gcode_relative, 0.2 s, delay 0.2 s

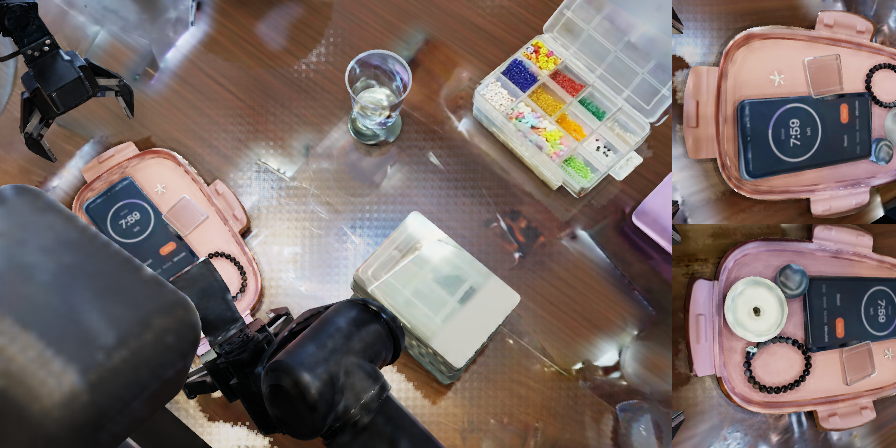R 210 46 36, 16 44 -88, 95 -32 1, 107. L 312 364 36, -15 -45 -88, -95 33 0, 106. Camera 93 -199 1027, 30 22 -93, 60 -80 0

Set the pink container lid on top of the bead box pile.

T1 G91 G1 X0.2 Y3.1 Z-4.3
T2 G91 G1 X-0.6 Y-2.8 Z-4.9 A0.0 B0.0 C0.0 S106.6
